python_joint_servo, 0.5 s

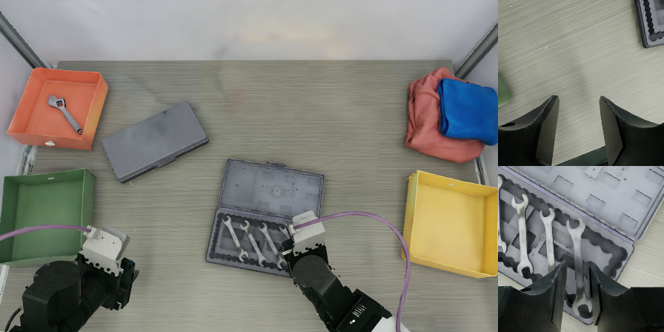R joints 47 77 28 11 20 15, 264 -100 67, 76 29 -59, 37 -93 1, 21. L joints -17 39 32 -36 3 5, 211 238 133, 68 -27 -68, -37 -93 0, 45. Camera 135 -7 863, 37 1 -93, 1 -100 0
right.servo_j([0.812, 1.348, 0.491, 0.185, 0.358, 0.263])
right.gripper.move(0.021)
left.servo_j([-0.297, 0.677, 0.561, -0.630, 0.061, 0.081])
left.gripper.move(0.045)

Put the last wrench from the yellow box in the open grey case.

right.servo_j([0.820, 1.468, 0.512, 0.187, 0.354, 0.261])
right.gripper.move(0.006)
left.gripper.move(0.044)
